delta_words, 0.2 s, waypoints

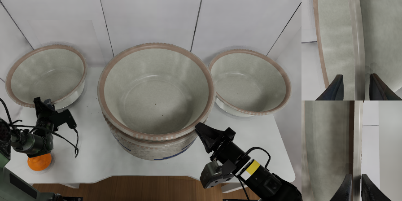R 125 475 198, -63 10 77, -6 -99 8, 7. L -420 672 388, -30 35 89, 11 94 -34, 25. Camera 804, -1 86 51, 100 1 0

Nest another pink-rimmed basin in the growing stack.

R left 1 down 18 away 1 tipnear 1 tipright 2 close 7 L left 1 away 1 tipaway 0 close 1
